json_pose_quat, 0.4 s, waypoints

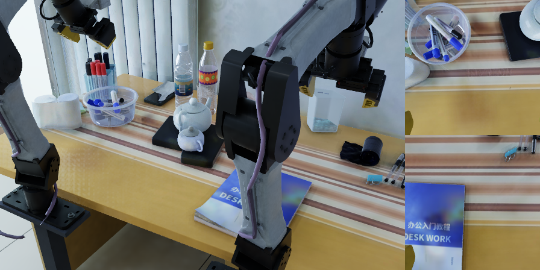R 278 -303 299, 46 1 -89, 1 -100 -1, 94. L 276 301 315, 50 0 -86, -2 -100 -2, 94. Camera -480 -401 639, 76 39 -51, 46 -89 1
{"right": {"position": [0.278, -0.303, 0.299], "rotation": [0.006, -0.971, -0.006, -0.237], "gripper": 0.094}, "left": {"position": [0.276, 0.301, 0.315], "rotation": [0.005, -0.965, 0.011, -0.261], "gripper": 0.094}}

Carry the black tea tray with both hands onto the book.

{"right": {"position": [0.276, -0.266, 0.274], "rotation": [0.016, -0.964, -0.027, -0.263]}}
